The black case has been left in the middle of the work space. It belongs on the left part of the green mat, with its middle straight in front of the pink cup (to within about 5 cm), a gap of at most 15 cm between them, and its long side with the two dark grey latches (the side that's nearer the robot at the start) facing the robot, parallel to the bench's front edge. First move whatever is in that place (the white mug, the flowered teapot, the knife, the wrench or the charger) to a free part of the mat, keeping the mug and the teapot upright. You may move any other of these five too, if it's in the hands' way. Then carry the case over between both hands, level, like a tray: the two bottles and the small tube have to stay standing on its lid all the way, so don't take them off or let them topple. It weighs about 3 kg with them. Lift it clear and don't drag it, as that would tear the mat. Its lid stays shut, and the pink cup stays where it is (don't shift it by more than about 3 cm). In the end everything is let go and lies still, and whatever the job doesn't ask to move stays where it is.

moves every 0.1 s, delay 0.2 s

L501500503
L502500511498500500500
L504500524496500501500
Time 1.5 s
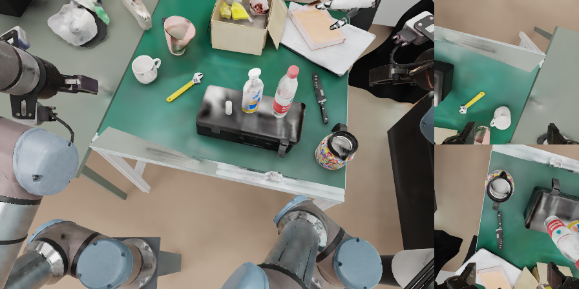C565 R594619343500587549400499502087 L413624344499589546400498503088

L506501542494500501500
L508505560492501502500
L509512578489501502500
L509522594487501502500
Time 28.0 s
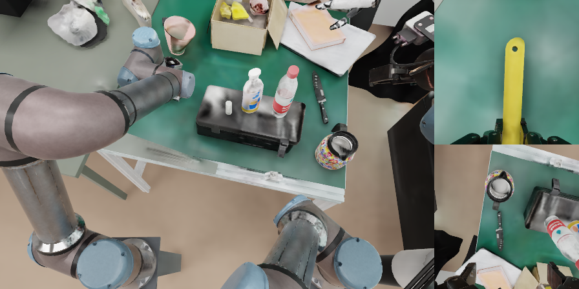C565 R594619343500587549400499502087 L442719401500600500485500599023

L459505438500537501490
L463505442500534501490
L467505447500531501490
L472505454500526501490
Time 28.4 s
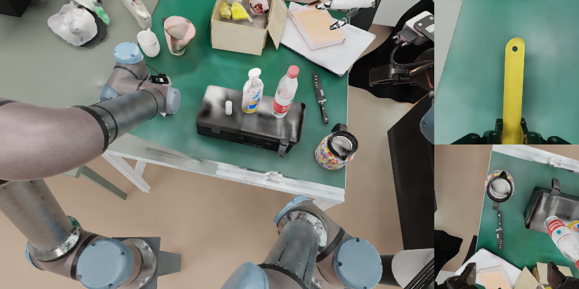C565 R594619343500587549400499502087 L431720387500600500517500599023

L477505462500521500490
L484504471500515500490
L489503481500510500490
L494502488499506500490
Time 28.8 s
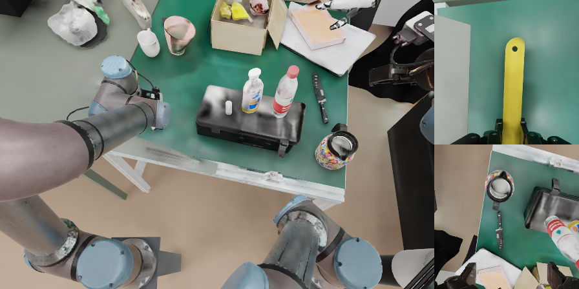C565 R594619343500587549400499502087 L423720376500600500539500592023

L497501494499503500490
L498501496
L499501497
L499501498
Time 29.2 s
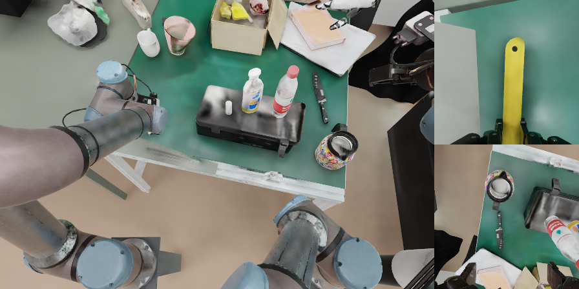C565 R594619343500587549400499502087 L421721372500600500545500589023

L499501498
hold
hold
L500502500
L500503500
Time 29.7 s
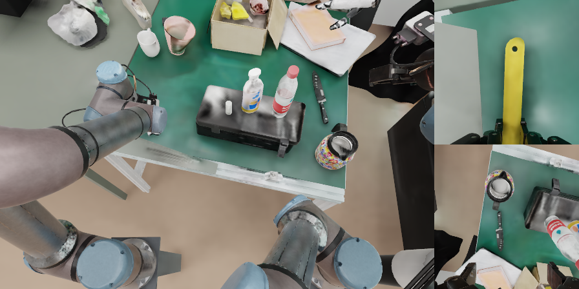C565 R594619343500587549400499502087 L421721372500600500545500589023

L500504501
L500505501
L500505501
L501505501
L501505501
L501505501
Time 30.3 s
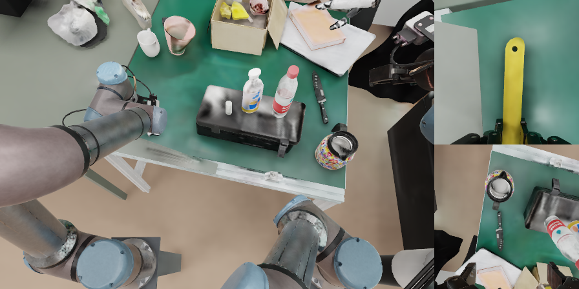C565 R594619343500587549400499502087 L421722372500600499545501589023

L501505501
L501505501
L500505501
L500505501
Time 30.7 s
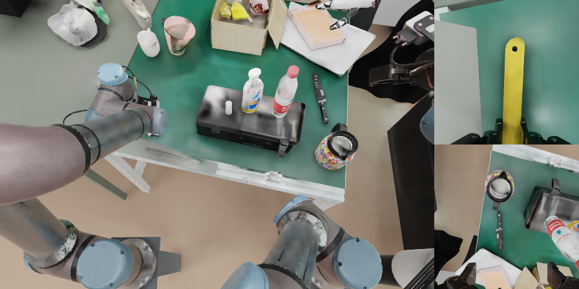C565 R594619343500587549400499502087 L421723372500600499545501589023

L500504501
L501503501
L501502501
hold
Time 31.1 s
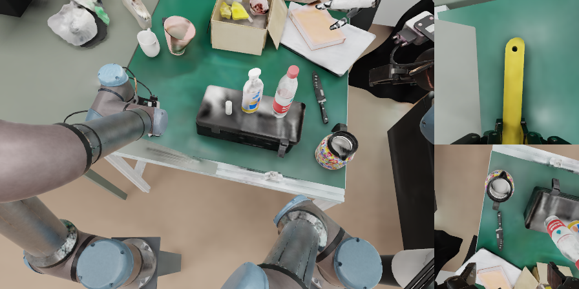C565 R594619343500587549400499502087 L421724372500600499545501589023

hold
hold
L500500500501500500540
L500500500500500500540
L499499500500500500540
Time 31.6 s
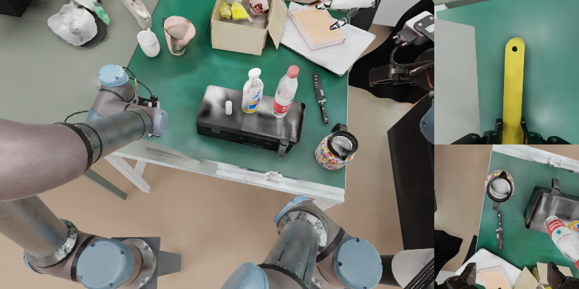C565 R594619343500587549400499502087 L421724372500600500545500589023

L499499500500500500540
L499493500500500500540
L499487500500500500526
L499481500500500500512
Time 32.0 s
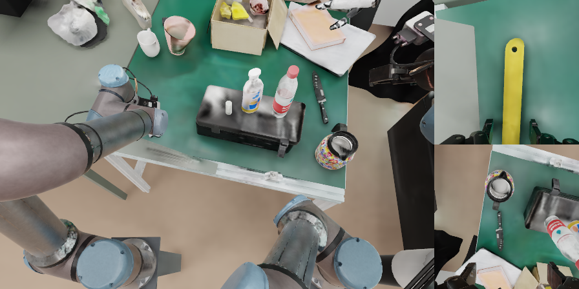C565 R594619343500587549400499502087 L421724372500600500545500589055

L500476501500500500512
L500474500
L500474500
L500476500
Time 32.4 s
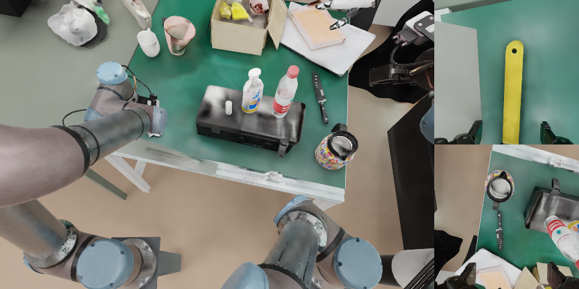C565 R594619343500587549400499502087 L421721372500600500545500589074

L500482500
L500488500
L500493500
L500496500
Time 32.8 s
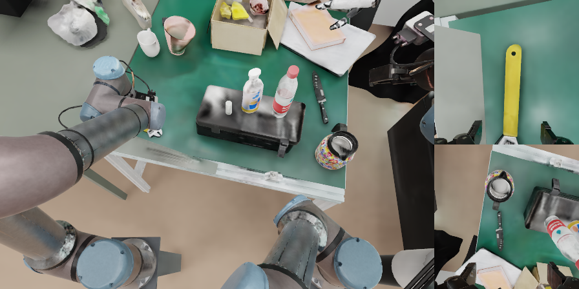C565 R594619343500587549400499502087 L421716372500600500545500589074

L500497501
hold
hold
hold
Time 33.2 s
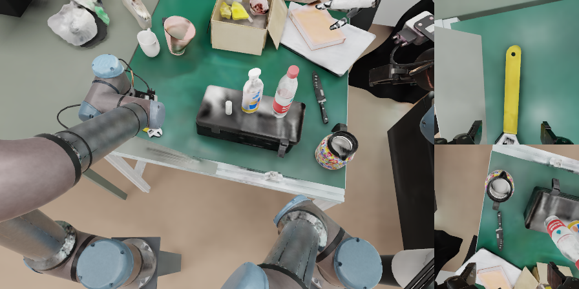C565 R594619343500587549400499502087 L421714372500600500545500589074

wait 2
L501502500501499500500
L506503501502497499500
L513504503504493497500
L521505505505488494500
L530506507507484491500
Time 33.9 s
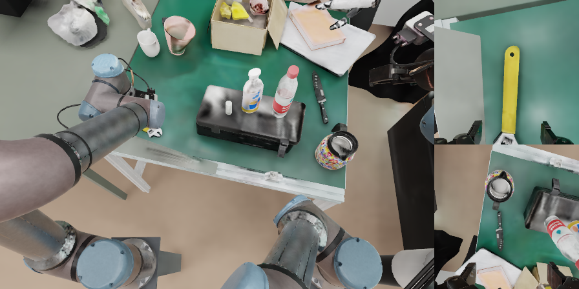C565 R594619343500587549400499502087 L422714372500600501544499590074

L539505508509479487500
L546504508510475484500
L553502507510472481500
L557499505509470478500
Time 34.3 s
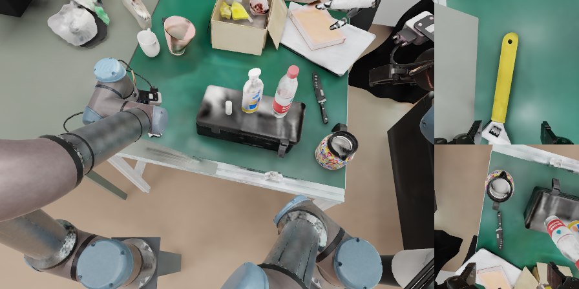C565 R594619343500587549400499502087 L428715374507600507533491594074

L561496502508469475500
L563492498507469472500
L563488494505470470500
L562484489503471469500
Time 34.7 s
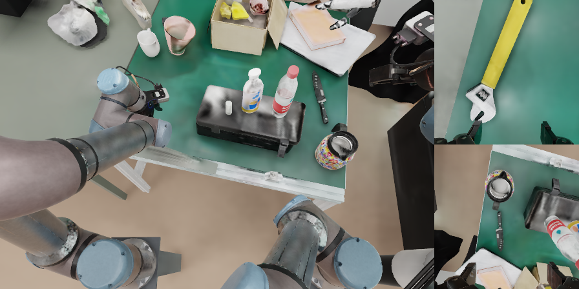C565 R594619343500587549400499502087 L441715375521596518506480598074

L560480485501473469500
L557477481499475469500
L552476479498478470500
L547476477496481471500
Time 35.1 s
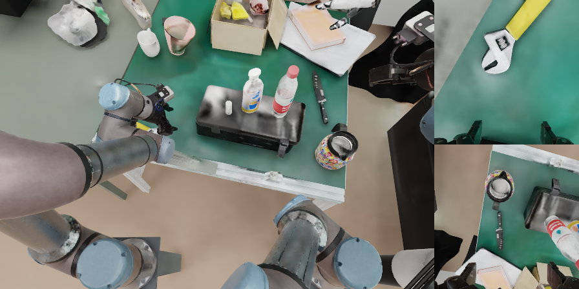C565 R594619343500587549400499502087 L456712373539588528477479595074

L541477477496484474500
L534479478495487477500
L527482481496490482500
L519487485496494487500
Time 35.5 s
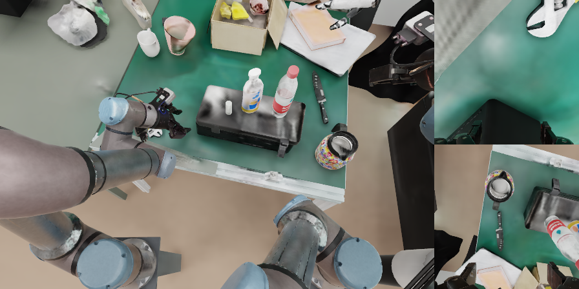C565 R594619343500587549400499502087 L468706368553577534457490590074

L512492489498496492500
L507496493498498495500
L503498496
L502499498
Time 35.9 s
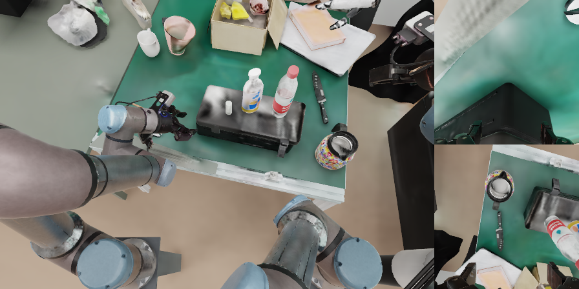C565 R594619343500587549400499502087 L473702364560572535451499587074

hold
hold
hold
R499508507501501502500
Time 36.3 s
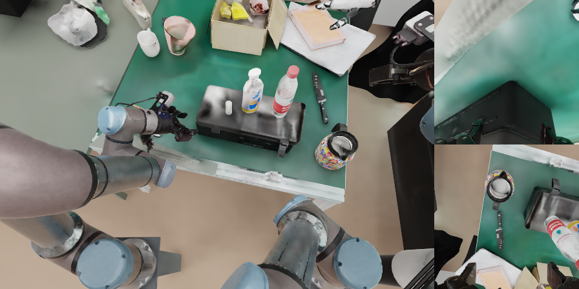C565 R594619343500587549400499502087 L473702363561571535450500587074

R495527525503502509500
R488553544506503517500
R478576557507505524500
R470586558507505527500
R469577548506505525500
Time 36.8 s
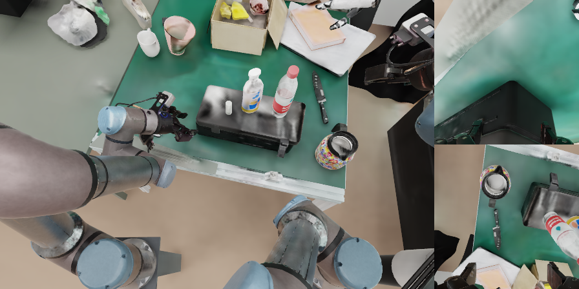C565 R593624348496586551400493503087 L474702363561571535450500587074

R475556532504503518500
R483535518502502512500
R490519509501501506500
R495509504500500503500
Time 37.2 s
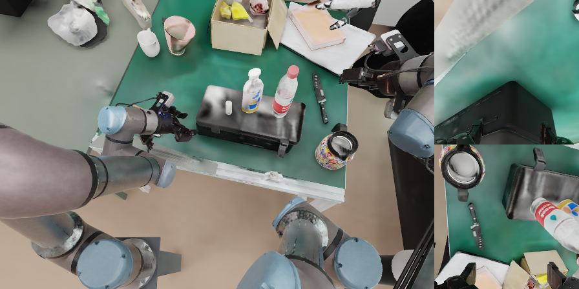C565 R588642361481580557404474506087 L473702363561571535450501587074

R497504502
R498502501
hold
hold
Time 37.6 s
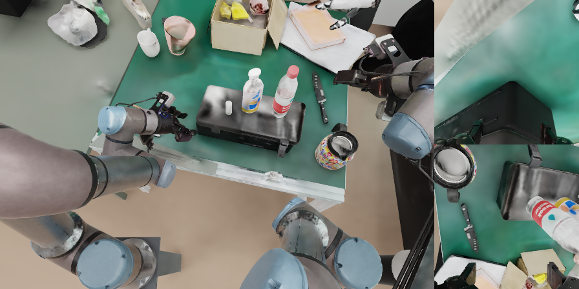C565 R586645362479579557405470506087 L473702363561571535450501587074

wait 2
R501506504500501502500
R500523514500502508500
R498548527499504516500
R493575536499506525500
R486596539497507532500
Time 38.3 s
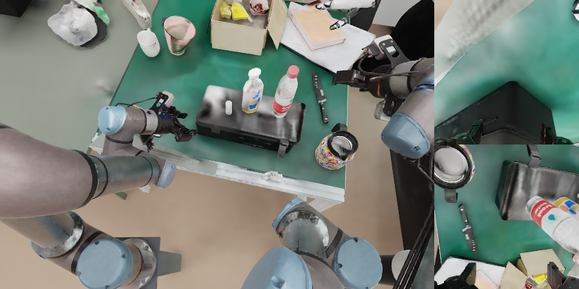C565 R585647364477579557406467506087 L473702363561571535450500587074

R478608535496508536500
R470607525496509537500
R468594515495508534500
R471572507496507528500
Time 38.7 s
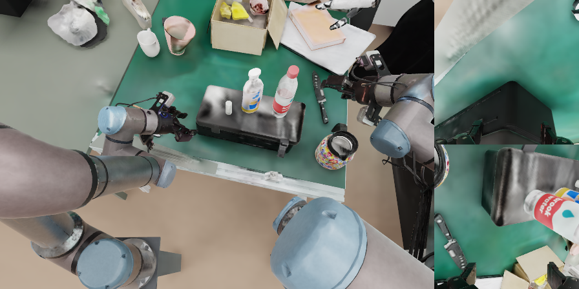C565 R583668373462572558417446512087 L473702363561571535450500587074

R479547502497505519500
R487527500498503511500
R493513499499502506500
R497506499
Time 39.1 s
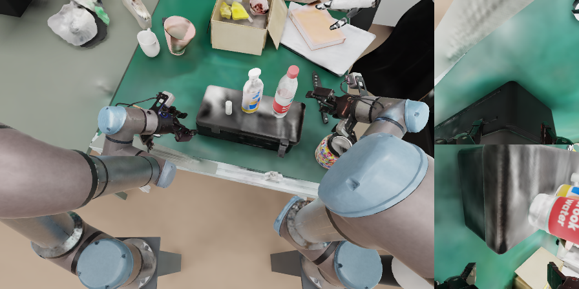C565 R576687376449562559433428518087 L473702363561571535450500587074

R499502500
hold
hold
hold
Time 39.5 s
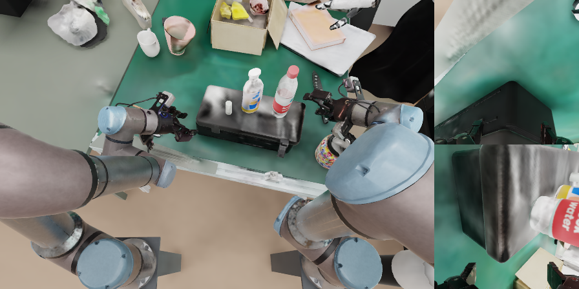C565 R575690376447561559436426519087 L473702363561571535450500587074

hold
hold
R498504499500499500475 L503504502
R495508499500499500475 L506508504
R493512498500499500475 L509511506
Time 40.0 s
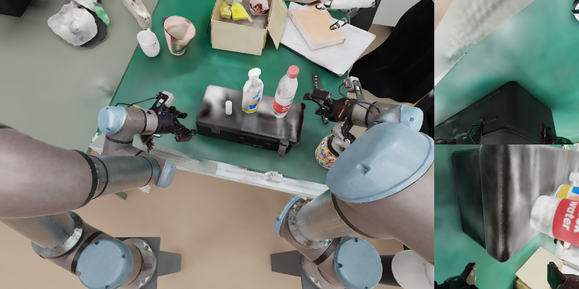C565 R575690376447561559436426519087 L473702363561571535450500587074

R491514498 L511512507
R491514498500500500489 L511512507
R491513498 L511512507
R492512499 L510511506
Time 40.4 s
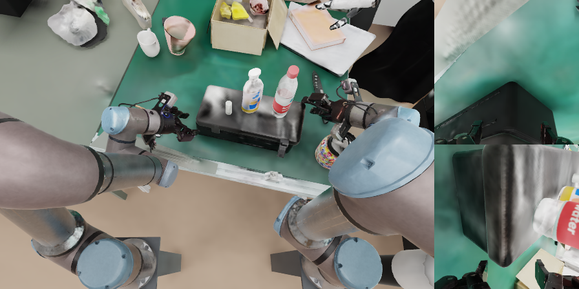C565 R574692376447561559436426519062 L475704364561571535450501587074

R492511499 L509510506
R493510499 L508509505
R494509499 L508508505
R494508499 L507507504
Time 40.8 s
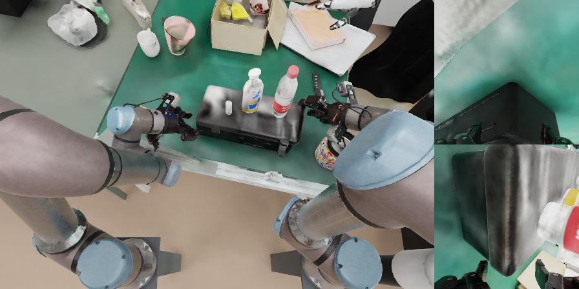C565 R572695376447561559436425519062 L477707366561571535450500587074

R495507499 L506506504
R495506499 L505505503
R496505500 L504504503
R496505501 L504504502
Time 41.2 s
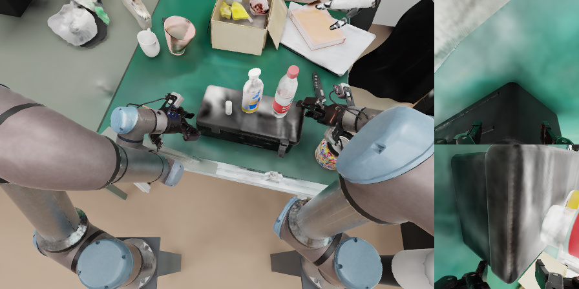C565 R571697376447561559436425519062 L479708367561571535450500587074

R496505501 L503503502
R496504502 L503503501
R496504502 L503503501
R497503502 L503502501
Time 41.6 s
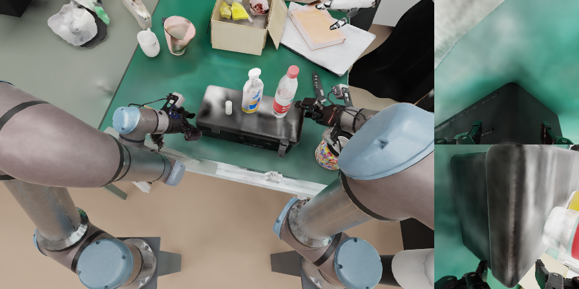C565 R570698376447561559436425519062 L480709367561571535450500587074

R497503502 L503502501
R497503502 L502502501
R497503503 L502502501
R497503503 L502502501
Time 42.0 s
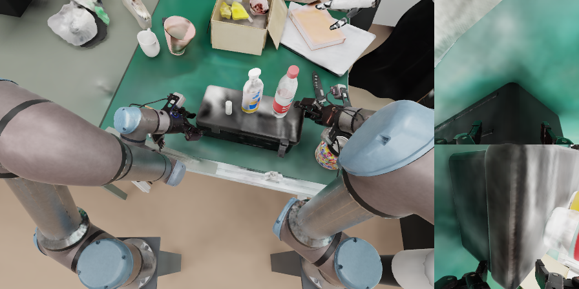C565 R569698376447561559436425519062 L480710368561571535450500587074

R498501502 L502502501
R498499502 L502501501
R498498501 L502501501
R498497501 L502500501
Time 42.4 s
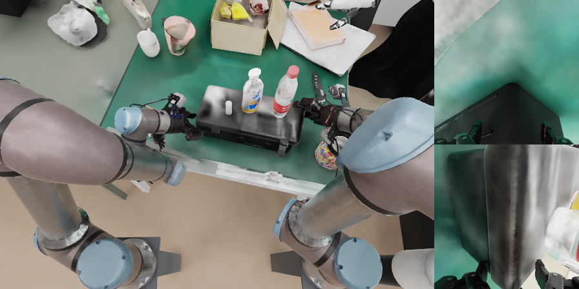C565 R569699377447561559436425519062 L481710368561571535450500587074

R498497501 L502500501
R499497501 L502500501
R499497501
R499498500
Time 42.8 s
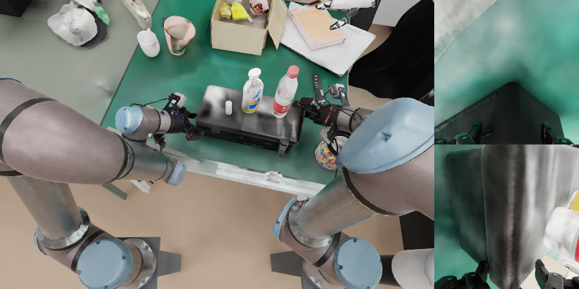C565 R568699377447561559436425519062 L481710368561571535450500587074

hold
hold
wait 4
L500500499500501500460
R498500500 L501499499500501500460
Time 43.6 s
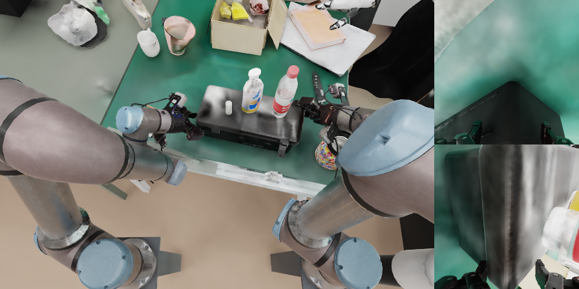C565 R568698377447561559436426519062 L482710368561571535450500587074

R498499500 L502498499500501500460
R497499500 L502497500
R497499500 L501495501501500500467
R496498500 L502494501501500500467
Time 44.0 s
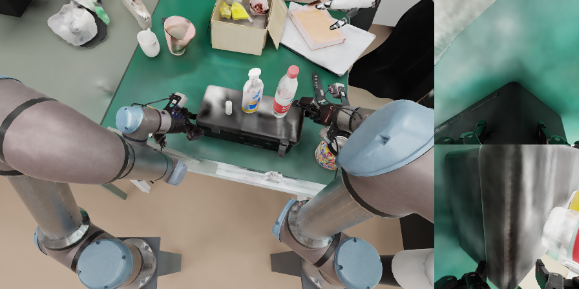C565 R568698377447561559436426519062 L482711368561571534451501587065

R496498500 L503493501501500500467
R496498500 L504492501
R496497500 L505492501
R497497500 L506491501
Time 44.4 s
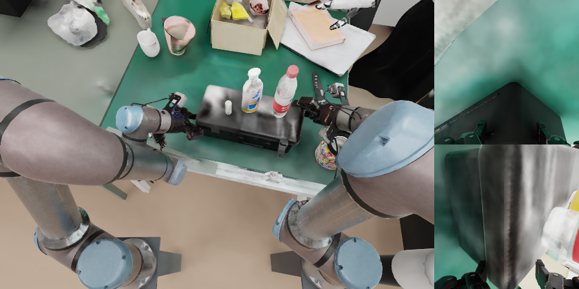C565 R568698377447561559436426519063 L481710368561572534450500587064

R497495500 L506490501
R497494500 L506489501
R496493500 L506487501
R496492500 L506486501
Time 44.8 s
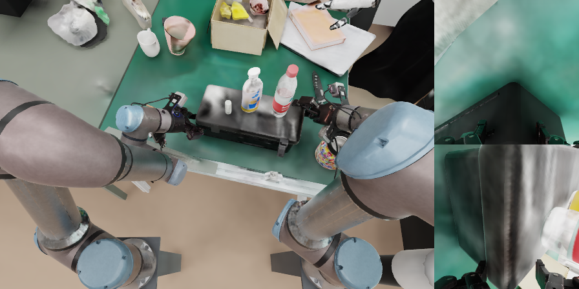C565 R568697377448561559435426519063 L481710368560572534450500587064

R496491500 L505485501
R496490500 L505484501
R496491499 L505485501
R497492499 L505485501
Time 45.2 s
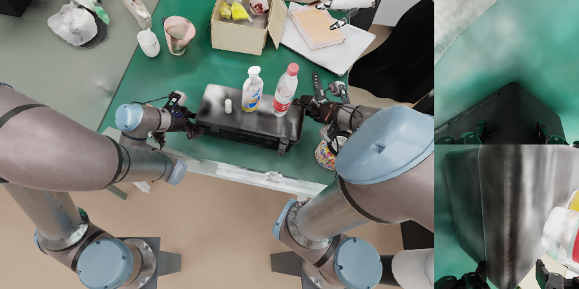C565 R568696377448561559435426519063 L481708368560572534450500586064

R497494499 L505488501
R497496500 L506489501
R497497500 L506491502
R497498500 L506492502
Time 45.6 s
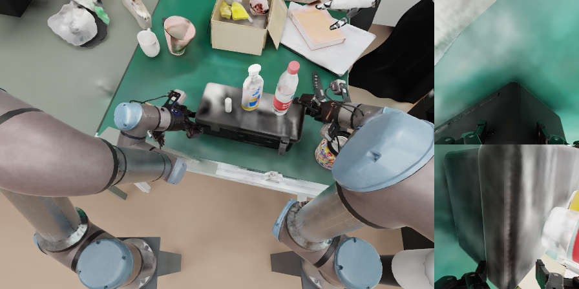C565 R568694377448561559435426519063 L481707368560572534450500586064

R497498500 L506492502
R497499500 L506493501
R497499500 L505493501
R497499499 L505493501
R497499499 L505493501
R497499499 L505493501
R497499499 L505493501
R497500500 L505493501
R497500500 L505493501
R496499500 L505493501
R496499500 L505493501
R495499501 L504493502
R493500501 L502493503
R491500502 L500493504
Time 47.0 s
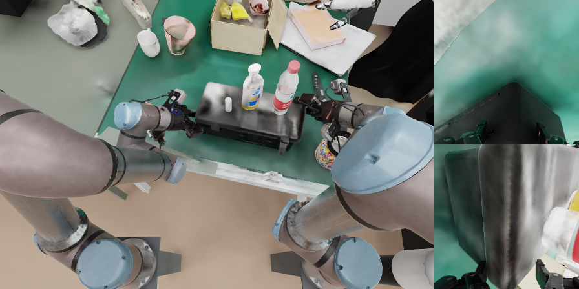C565 R568694377448561559435426519063 L481706368560572534450500587064

R489500503 L498493505
R487500504 L496493506
R485499505 L494493507
R484499506 L493493507
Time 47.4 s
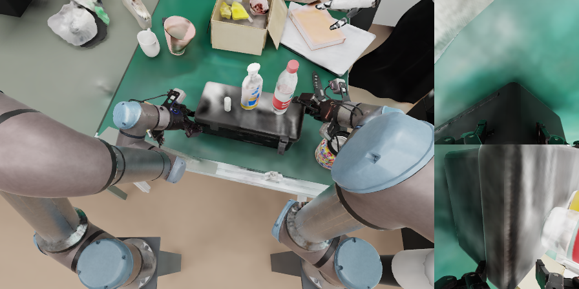C565 R567694378448561559435426519063 L480706369560572535450500587064

R481499508 L490493509
R478499509 L487494510
R476500510 L485494511
R475499511 L484494511
